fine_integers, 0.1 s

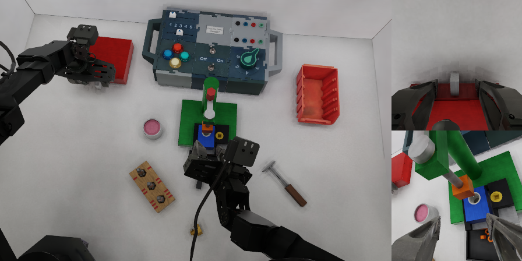R 310 -9 128, 75 26 -60, -6 -89 -46, 54. L 504 326 26, 14 0 -99, 3 100 0, 57. Camera 154 16 774, 29 1 -96, 9 -100 1
30972,-907,12826,-24720,3428,-11090,5403,50368,32628,2614,477,30014,18,5659

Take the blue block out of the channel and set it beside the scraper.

30700,-764,10647,-25473,2210,-13134,5486,50364,32571,2528,525,29988,-7,5786
